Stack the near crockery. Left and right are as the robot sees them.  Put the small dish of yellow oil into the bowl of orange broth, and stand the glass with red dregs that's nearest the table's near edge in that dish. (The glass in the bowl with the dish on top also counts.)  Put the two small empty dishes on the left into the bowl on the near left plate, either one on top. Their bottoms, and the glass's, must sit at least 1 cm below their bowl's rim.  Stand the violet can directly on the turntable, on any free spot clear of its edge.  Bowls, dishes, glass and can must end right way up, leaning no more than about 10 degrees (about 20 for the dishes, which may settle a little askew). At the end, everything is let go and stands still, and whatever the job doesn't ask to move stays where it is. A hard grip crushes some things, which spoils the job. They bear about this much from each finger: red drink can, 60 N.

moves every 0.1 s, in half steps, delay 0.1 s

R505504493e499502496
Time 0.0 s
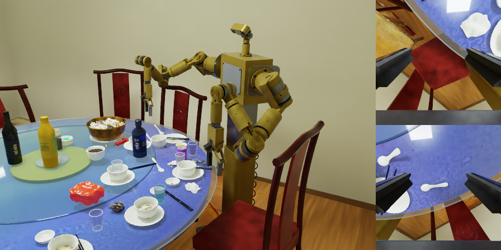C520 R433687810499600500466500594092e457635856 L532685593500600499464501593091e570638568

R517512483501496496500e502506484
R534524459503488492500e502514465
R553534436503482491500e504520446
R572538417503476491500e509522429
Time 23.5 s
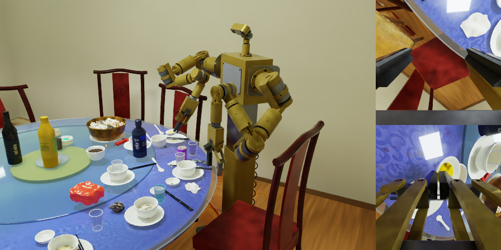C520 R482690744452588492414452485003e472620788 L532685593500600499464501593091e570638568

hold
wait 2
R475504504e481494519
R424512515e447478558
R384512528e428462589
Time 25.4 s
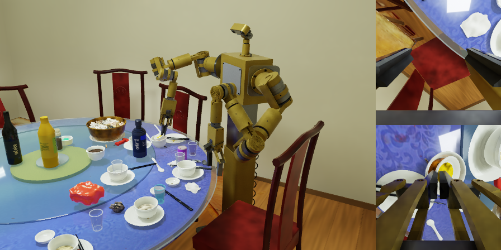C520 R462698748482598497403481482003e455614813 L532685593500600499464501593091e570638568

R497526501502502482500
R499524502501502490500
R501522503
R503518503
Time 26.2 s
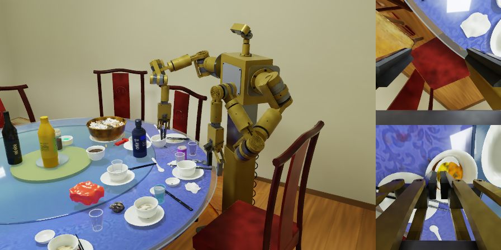C520 R462705748493600499402493483009e456618815 L532685593500600499464501593091e570638568

R497500501
R500476500
R503450499
R499434485500500500540
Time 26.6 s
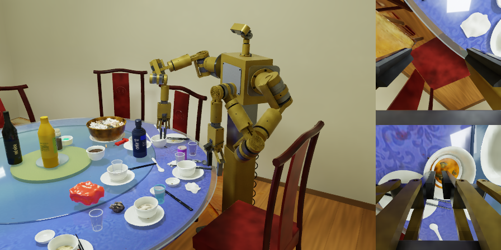C520 R461704749493600500402494483012e455617815 L532685593500600499464501593091e570638568

R497428473499500502540
R499456478499498502540
R501486490500498500527
R501498498500500500515
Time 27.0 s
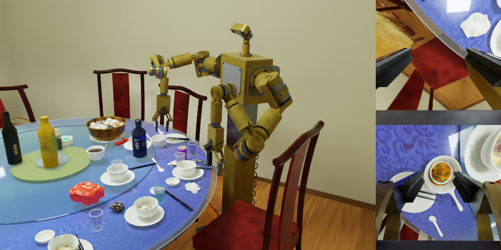C520 R460691746493600499402493483059e455610811 L532685593500600499464501593091e570638568

R500500500500500500506
hold
hold
R511500487e503502491
R541502457499504497500e519504460
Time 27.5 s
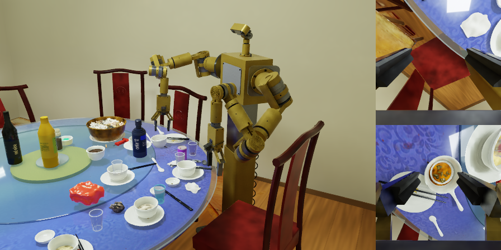C520 R461691746493600500402493483068e455610811 L532685593500600499464501593091e570638568

R581506421498506495500e540508423
R619508398498504493500e564508393
R650506390500504494500e583506381
R664502397500504494500e597502382
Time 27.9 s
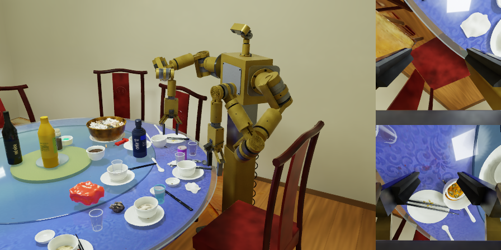C520 R478693730496600499401496489068e465611794 L532685593500600499464501593091e570638568

R662498416500502494500e597498401
R638498441502500494500e585498424
R591498467e557498454
R541498487e523500483
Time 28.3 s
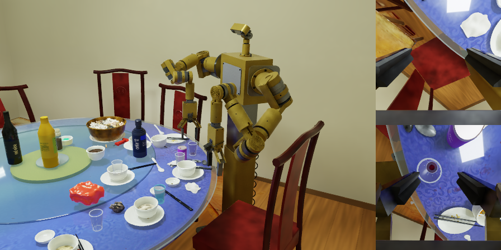C520 R506693715499600500400499491068e482611776 L532685593500600499464501593091e570638568

R510500497
hold
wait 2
R499510502
R497518503500502500500
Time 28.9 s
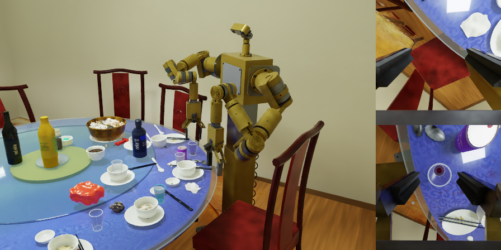C520 R510693713500600500400500491068e485611774 L532685593500600499464501593091e570638568

R497522503
R497524503
R499524502
R499522502
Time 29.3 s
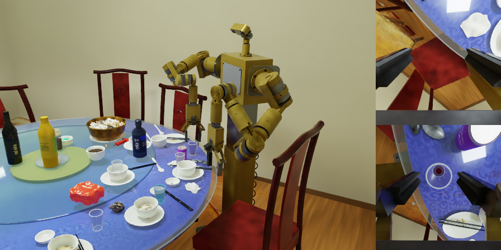C520 R509697714500600500400500492068e484614775 L532685593500600499464501593091e570638568

R499522502
R502522501
R502518501
R499514502
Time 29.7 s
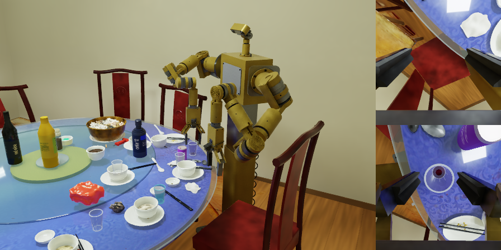C520 R509701714500600500400500492068e484616775 L532685593500600499464501593091e570638568

R499508502500500500492
R500502500500500500492
R500500500500500500484
R500500500500500500484
